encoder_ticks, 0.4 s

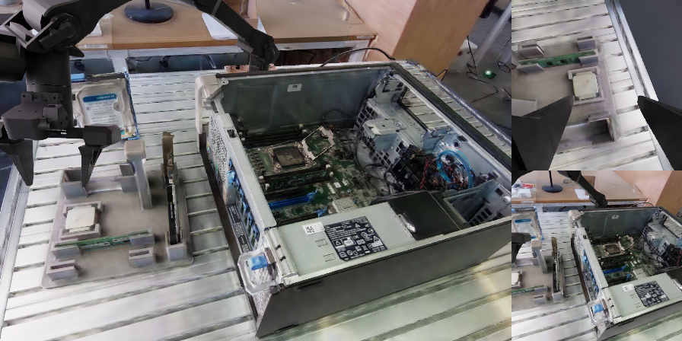R joints -21 143 129 -50 -24 -40, 567 -145 77, 52 23 -82, 41 -91 0, 78. Camera 787 228 487, -67 -16 -72, -34 93 11
1807,3677,3517,1478,1776,1592,78

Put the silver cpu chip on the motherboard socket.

1816,3690,3516,1493,1777,1594,78
